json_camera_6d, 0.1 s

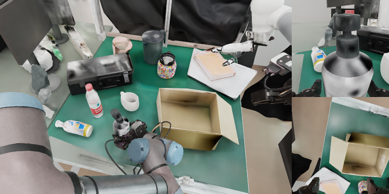R 357 12 591, -1 19 98, -100 1 -1, 87. L -112 146 911, -69 -16 71, 64 -59 49, 83. Camera 892, 0 -65 -76
{"right": {"position": [0.357, 0.012, 0.591], "rotation": [0.010, 0.981, -0.192, -1.000, 0.008, -0.008], "gripper": 0.087}, "left": {"position": [-0.112, 0.146, 0.911], "rotation": [-0.340, -0.794, -0.504, 0.643, -0.587, 0.492], "gripper": 0.083}}

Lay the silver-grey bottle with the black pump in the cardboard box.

{"right": {"position": [0.357, 0.012, 0.591], "rotation": [0.010, 0.981, -0.192, -1.000, 0.008, -0.008], "gripper": 0.087}, "left": {"position": [-0.119, 0.146, 0.918], "rotation": [-0.340, -0.795, -0.502, 0.642, -0.587, 0.494], "gripper": 0.083}}
